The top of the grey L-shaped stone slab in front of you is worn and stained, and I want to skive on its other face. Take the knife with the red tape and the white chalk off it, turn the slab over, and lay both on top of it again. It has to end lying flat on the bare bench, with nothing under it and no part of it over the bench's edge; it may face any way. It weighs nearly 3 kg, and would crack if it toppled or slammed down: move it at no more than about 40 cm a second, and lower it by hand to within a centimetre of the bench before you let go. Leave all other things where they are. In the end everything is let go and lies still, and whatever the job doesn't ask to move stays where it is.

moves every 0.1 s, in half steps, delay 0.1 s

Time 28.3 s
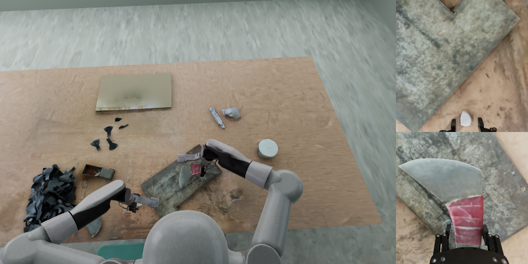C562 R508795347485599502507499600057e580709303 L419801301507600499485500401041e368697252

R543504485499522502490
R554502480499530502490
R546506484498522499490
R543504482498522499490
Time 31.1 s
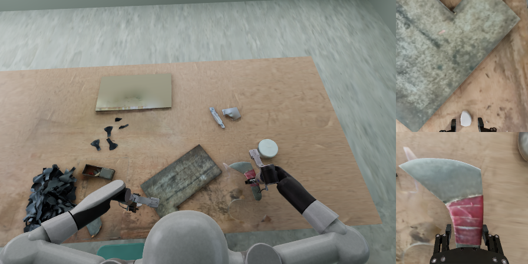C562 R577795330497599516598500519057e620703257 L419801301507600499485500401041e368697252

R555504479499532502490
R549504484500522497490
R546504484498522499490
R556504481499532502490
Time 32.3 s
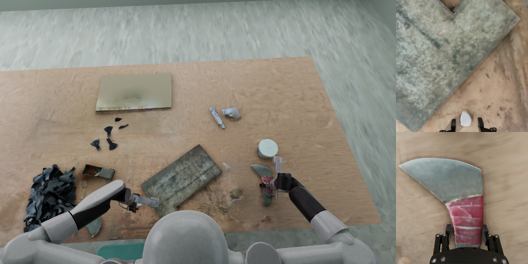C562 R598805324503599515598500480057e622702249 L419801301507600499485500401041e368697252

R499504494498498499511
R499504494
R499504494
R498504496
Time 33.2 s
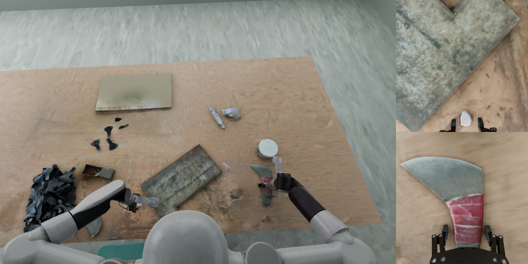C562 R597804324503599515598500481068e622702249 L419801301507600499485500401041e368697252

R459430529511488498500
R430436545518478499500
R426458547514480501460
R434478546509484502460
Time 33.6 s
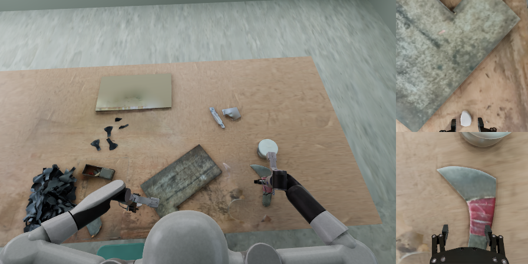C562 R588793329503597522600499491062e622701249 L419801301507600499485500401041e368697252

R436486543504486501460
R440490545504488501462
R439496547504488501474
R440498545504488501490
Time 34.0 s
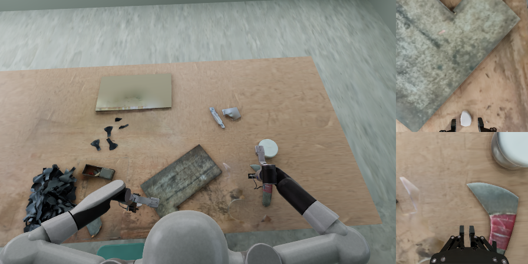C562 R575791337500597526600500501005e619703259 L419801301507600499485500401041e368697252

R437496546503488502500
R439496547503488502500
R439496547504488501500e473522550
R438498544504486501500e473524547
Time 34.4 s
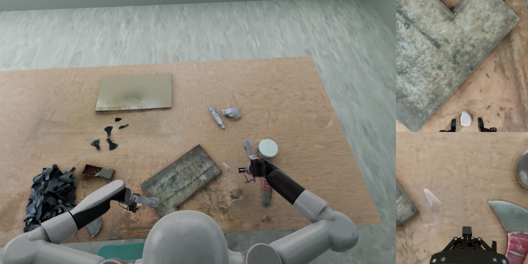C562 R563791346497596528600500510000e615705270 L419801301507600499485500401041e368697252

R436504540503488502500
R438502541503488502500
R438498544503488502500
R438498544502488501500
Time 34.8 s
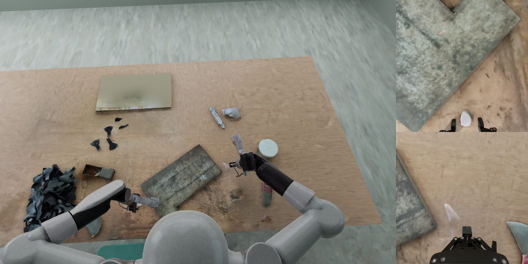C562 R551791355494595530598501519000e608709280 L419801301507600499485500401041e368697252

R437496546503488502500
R437496546504488501500
R438496544504488501500
R435496544503486502500
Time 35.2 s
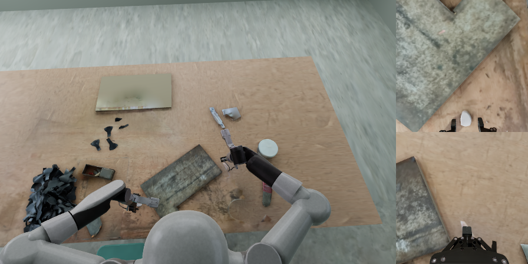C562 R539791363491595531596500527000e600711289 L419801301507600499485500401041e368697252

R437496546503488502500
R437496546503488502500
R436496543503488502500
R436496543504488501500
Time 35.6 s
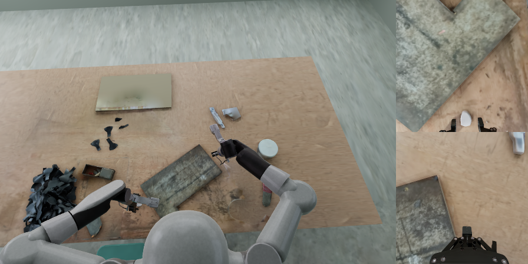C562 R526791372487594532593501536000e590712297 L419801301507600499485500401041e368697252

R436498543504488501500
R436500540502488501500
R437506538502488501500
R434510536504488501500
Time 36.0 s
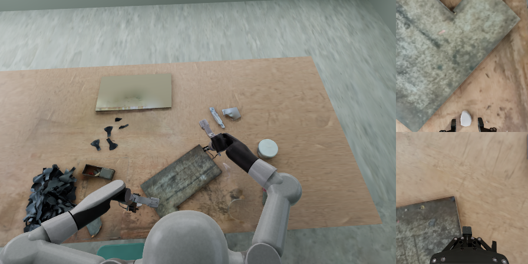C562 R513792380483593533589500545000e578713303 L419801301507600499485500401041e368697252

R451510523502490501500
R453512520502492501500
R458512524503492502500
R455512517503490502500
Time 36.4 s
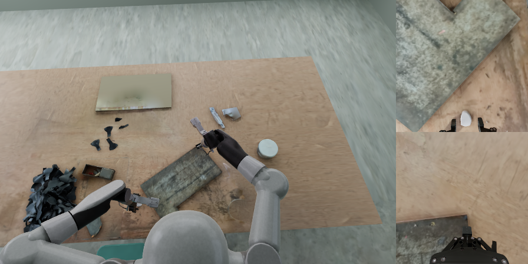C562 R503794386480592533586500551000e567714306 L419801301507600499485500401041e368697252

R478508509
R481506509
R480508510500496500500e471490506
R477508508e471490506
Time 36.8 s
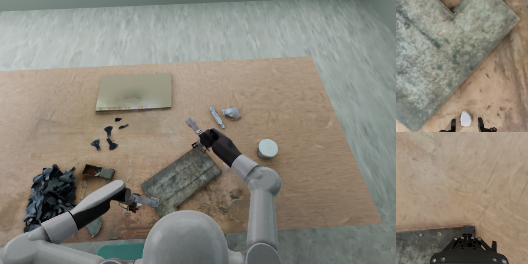C562 R497797388478592533584500555000e561714308 L419801301507600499485500401041e368697252

R485502511502498501500
R486502509502498501500
R488504506
R488506503500496500500
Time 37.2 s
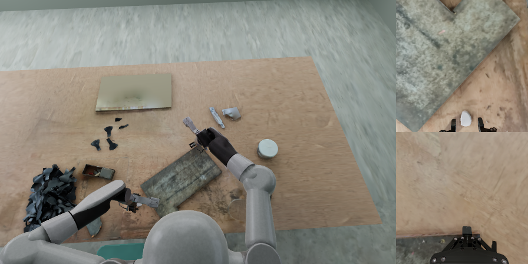C562 R494798389478592533582500557000e556713308 L419801301507600499485500401041e368697252

R488506503
R491504506
R495502504
hold
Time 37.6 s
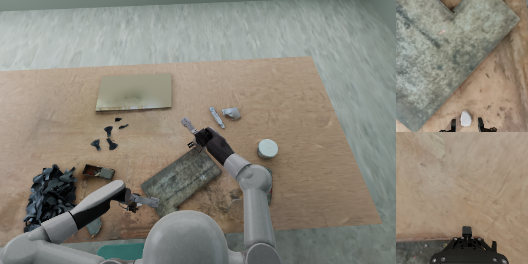C562 R491799390477592533581500558000e552714308 L419801301507600499485500401041e368697252

hold
hold
hold
R500504500 L504500505500486500528
R501508498 L510500510499470502528
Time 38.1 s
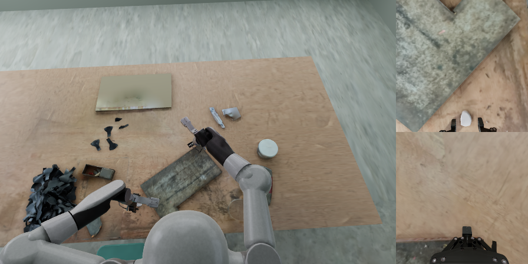C562 R492799390477592533581500558000e552714308 L419801301507600499488500401046e368697253

R501510498 L512502511499466504518
R501510498 L512504511499466504500
R500510500 L513504509499466502500
R498510499502500501500 L513504509499468502500
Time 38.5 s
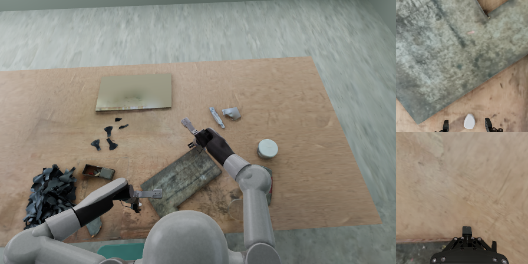C562 R492801390477592533582500558000e552715308 L421801304505600500514499401069e369699256

R500510497 L513504509498468503500
R502510497 L515504511498466503500
R501508498 L515508511500466503500
R500510500 L514512508500466503500
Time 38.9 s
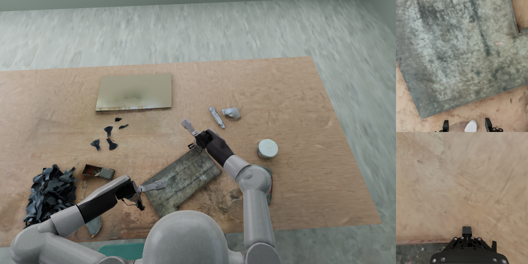C562 R492803389476591533581500558000e552716308 L424802306502600501539500408069e371702259

R501510498 L514518505498466503500
R500510497 L515524506496466502500e516504532
R505506494 L513514512499482502500
R509502487 L515504516
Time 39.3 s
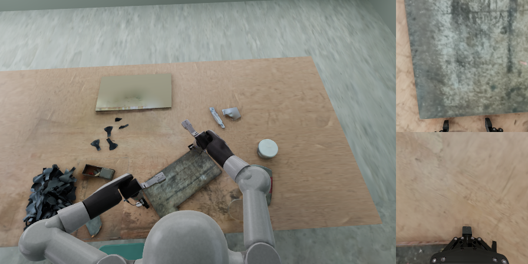C562 R492805389477591533581500558000e553717308 L427805308501600500560499420069e373706263

R518500486 L515500516500504500500
R525500486 L511502515500508500500e516474532
R523500489 L505500514502506501500e515466531
R527502487499500502500 L507496518502506501500
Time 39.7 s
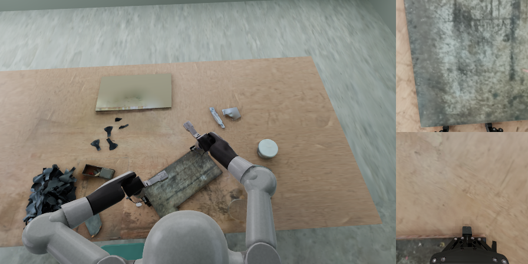C562 R495804387476591534581500558000e558716307 L429806310500600499558499419069e375704267

R527502487 L509498519500508500500
R524502491 L508500516503506500500
R523502489 L508500516503506500500e515472523
R525502489 L510500517501508498500e520464530
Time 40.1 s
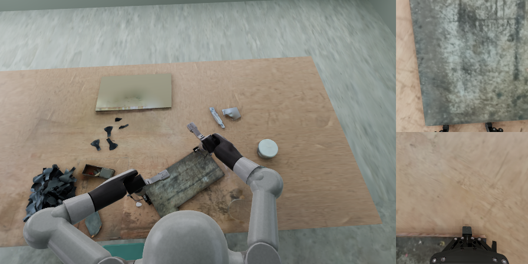C562 R499804385475591534581500558000e564716306 L430806312500600499555499416069e377701271

R529502487500500500500 L507496520502512501500
R529502487 L507496520503510500500
R529502487 L509498519501510498500
R529504487 L507498520503510500500e519478521
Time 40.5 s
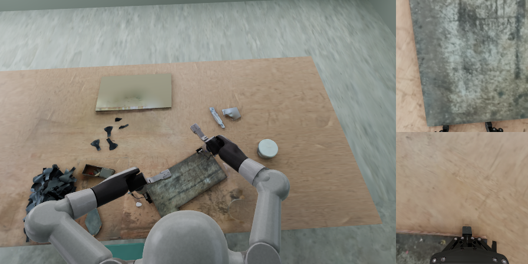C562 R504804383475590534581501558000e570715305 L431806315500600499549499413069e380696276

R531504485 L509498519503510500500e519478521
R531504485501498498500 L509498519502510501500
R531504485 L509498519502510501500
R531504485 L508500516501510498500
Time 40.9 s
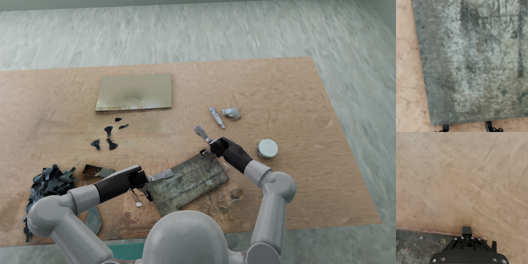C562 R509804381474590535581500559000e576715303 L432805318500600499543500410069e384693279

R529504484 L508500516501510498500
R527502483e532506484 L507498518500508500500
R529504481500500500500e533508482 L508498516500508500500
R527506480 L508500516503510500500
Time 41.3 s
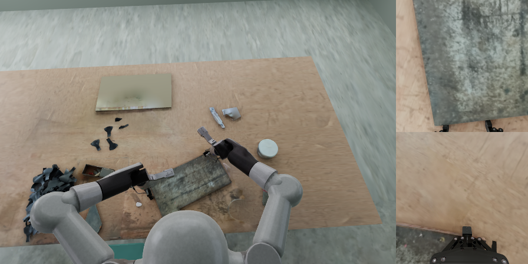C562 R514804379474590536580499559000e581715301 L433805320500600499538499407069e386691281

R521508485 L507500510503506500500
R518508486 L507500510500506500500
R517506483 L507500510500506500500
R520506483 L509498512503506500500e500508503
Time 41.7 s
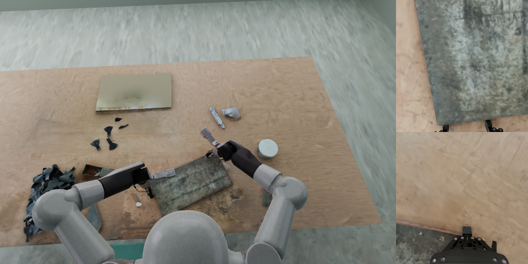C562 R518804377474589536581500559000e585715299 L434805322500600499534499406069e388691283

R517508483 L507498510501506498500e498510499
R516508485 L508500506500506497500
R516508485500498500500 L507502508
R515508486 L507502508500504500500
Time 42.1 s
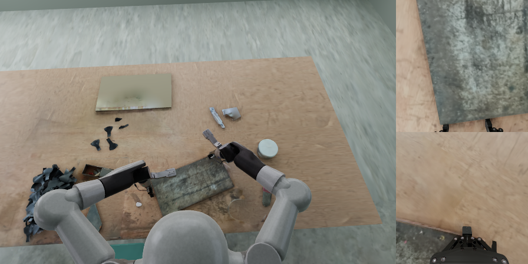C562 R520804375473589537580500559000e588714298 L434805324500600500530500405069e388691283

R515508486 L507500508500506500500
R513508485 L508500506
R513508485 L508500506e500508500
R511508485 L505500506501504498500e498510499
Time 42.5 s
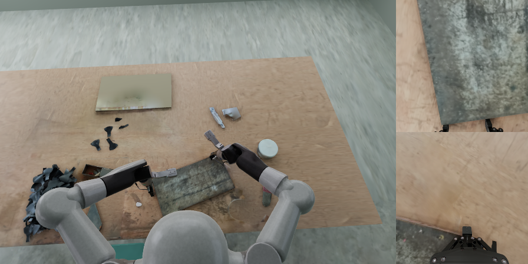C562 R522804374473589537580499560000e590714296 L435805325500600499528500404069e389691284

R511508485 L506500505
R509508487 L506500505501504498500
R511508485 L506500505
R511508485 L508500506500504500500
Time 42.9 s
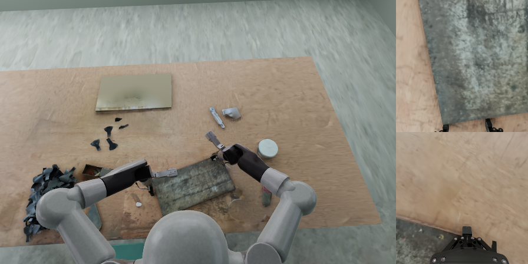C562 R523804373473589537580500560000e591714295 L435805325500600500526500403069e389692284

R512508487 L508500506
R512508487 L508500506501504498500
R511508485 L506500505501506498500
R511508485 L506500505
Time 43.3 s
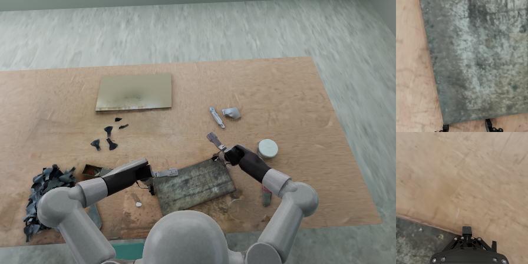C562 R525804372473589537580499560000e593714294 L436805326500600500524500403069e390692285

R507508488 L506500505
R504508491 L505500504e498508499
R504508491 L504500501e497508498
R504508491 L504500501
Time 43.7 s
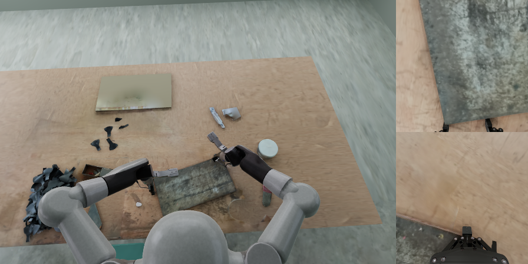C562 R526804371473589537580499560000e594713294 L436805327500600500522500403069e390692285

R504508491 L504500501
R503508492 L504500501
R502506494
R501504496
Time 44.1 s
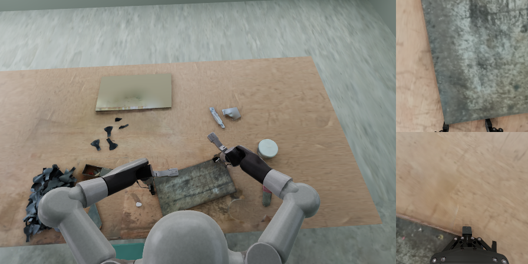C562 R526804371473589537580499560000e594714294 L437805327500600500522500403069e390693285

hold
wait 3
L504500488500498500500
L507500478500496500500
L505500479
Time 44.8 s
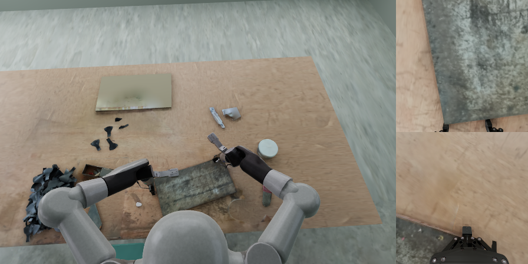C562 R527805370474589536580500560000e594714294 L437805326500600501523501403069e389693285

L505500479498496499500
L508500476500494500500
L507500480
L508500479499496502500
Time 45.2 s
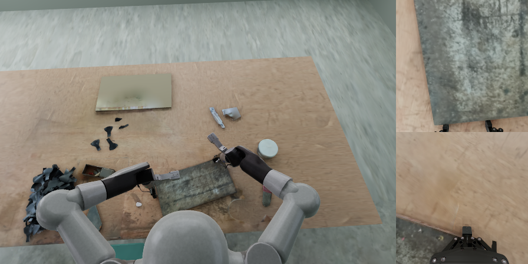C562 R527805370474589536580500560000e594714294 L439805322500600500526500403069e388694283

L511500475500494500500
L509500482e502492501
L510500493e510484510
R500498500 L511498505
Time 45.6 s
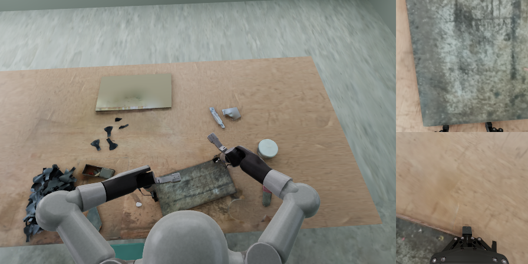C562 R527805370474589536580500560000e594714293 L441806318500600500529500404069e387695283

R509498492 L515498511500506500500
R519496487 L517498515500510500500
R516498492 L512498511501508498500
R516500492 L509498512501506498500
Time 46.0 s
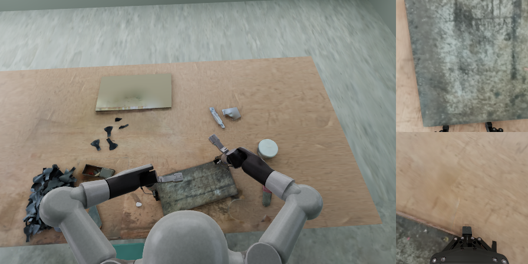C562 R528805368473590535580500560000e596713292 L443806319500600499525499403069e390693286

R518498489 L508498513500508500500
R517500490 L507498510502506501500
R515500489 L506498512502506501500
R518498486 L506498512500508500500
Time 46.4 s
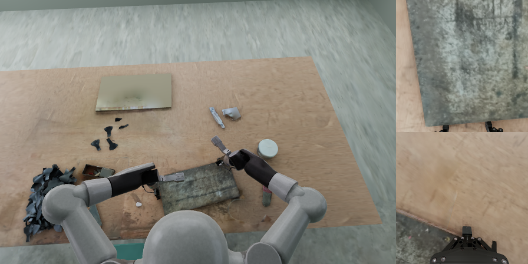C562 R531805366473589536580500560000e599713289 L445806321500600499521499402069e392692287

R524500481 L507498515503510500500
R524500481502500501500 L505498514503510500500
R523502479 L505498514500510500500
R523504479 L505498514500510500500
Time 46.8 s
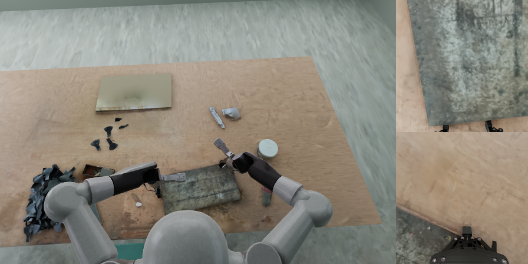C562 R535804362472589537580500560000e603712286 L446805323501600500514499401069e395691289

R515504486 L501498508502506501500
R512502487 L500500507502506501500
R513502485 L501500508500506503500
R513502485 L501500508499506502500e500510500
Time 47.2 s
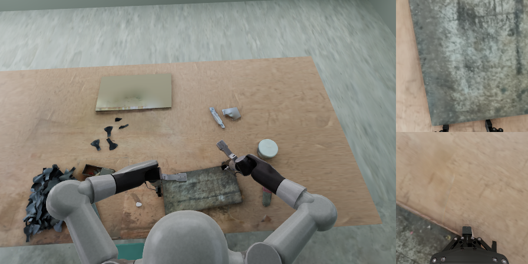C562 R538804359472589537580500560000e605711283 L447805325501600500509500400069e396691290

R513504485 L501498508500506500500e496512499
R513504485502498501500 L502500507501504498500
R513504485 L502500507
R512504487 L501500506500504500500
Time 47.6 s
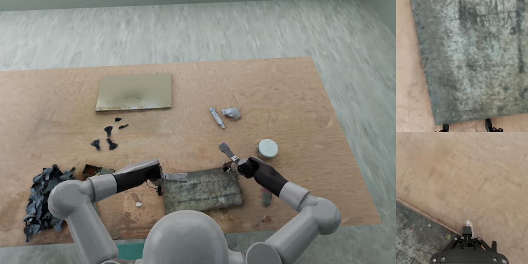C562 R540804357471588537580500560000e608710280 L448805326501600500505500400069e397692290

R508504489 L502500504
R508504489 L501500506502504501500
R508504489 L501500506
R508504489 L501500506500504500500e498510499
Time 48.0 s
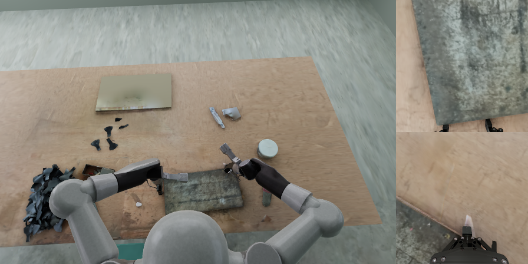C562 R541804355471588538580500560000e609710279 L449805327501600500503500400069e398692291

R508502489 L501498506e496510499
R507504490 L500500503500502500500
R507504490e507508488 L500500503
R505504489e507508488 L500500503500504500500
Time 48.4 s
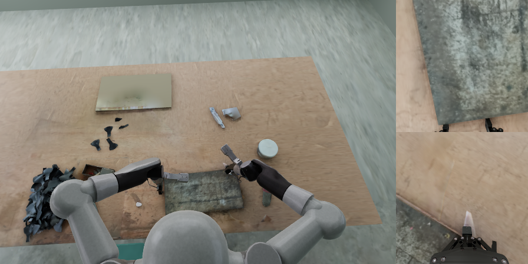C562 R543804354471588538580500560000e610710277 L449805328501600500500500400069e398693291

R507504488 L500500503
R507502488 L500500503502502501500
R507502490 L501500506502504501500
R507502490 L499500504
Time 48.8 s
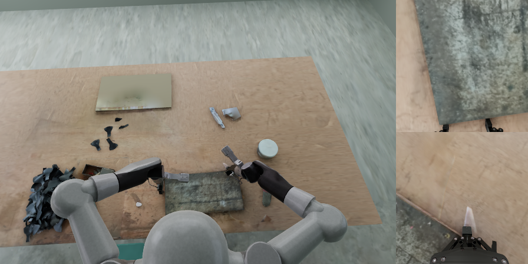C562 R544804352471588537580500560000e611711275 L450805328501600500498500400069e398693291

R505502494
R502502497
R501502498
R502502497
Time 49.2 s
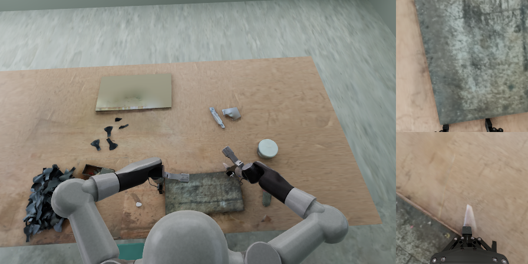C562 R544804351471588537580500560000e612710274 L450805328501600500497500400069e399692291

R501502498
R501502498
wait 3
L497488500499500502460
L494478501499500502460
L497472500500500500460
L498472496500500500462
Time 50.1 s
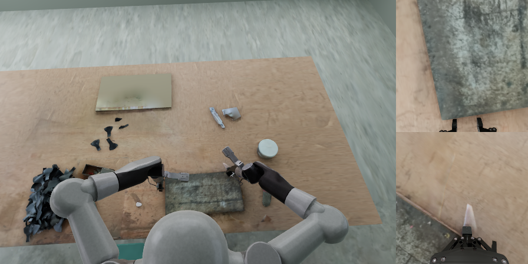C562 R544804351471588537580500560000e612710274 L450802329500600500497500400032e398691291

L501472496500500500474
L506474495500500500491e489494492
L505484496e490500493
L504496498
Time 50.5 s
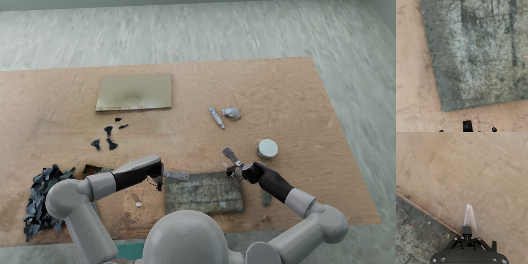C562 R544804351472588537580500560000e612710274 L450797328499600500496500400000e397688290

hold
hold
L508500496e498502499
L524500491501500496500e503500502
L550500482502502491500e512496507
